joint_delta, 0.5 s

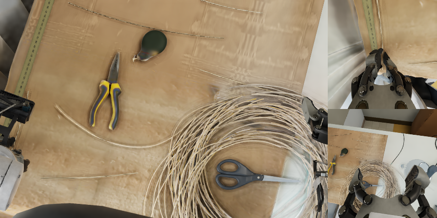R joints -89 -79 92 -127 -76 -4 65, 454 -236 232, 79 14 -59, 18 -98 1, 121. L joints 93 -40 -55 -114 59 40 -63, 258 316 17, 25 19 -95, -6 -98 -21, 1. Camera 187 -11 1060, 22 6 -97, 25 -97 0

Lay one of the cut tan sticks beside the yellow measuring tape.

L504494494501506496491514
